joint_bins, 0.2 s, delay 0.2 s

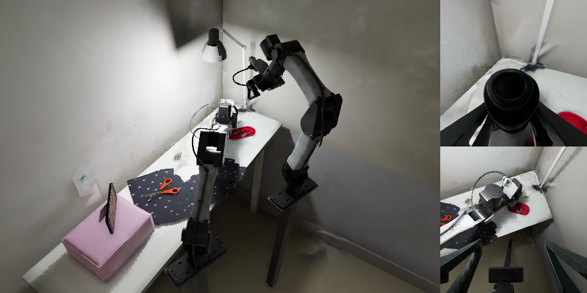R joints -13 78 99 -84 -6 -11, 278 -278 318, 47 -1 -88, -1 -100 0, 98. L joints -47 159 128 9 0 0, 499 -307 59, 63 -68 -37, -73 -68 -1, 49. Camera -451 491 982, 58 -46 -67, -62 -79 0

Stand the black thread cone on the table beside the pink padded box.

128 128 128 128 128 128 255 128 118 127 119 128 128 109
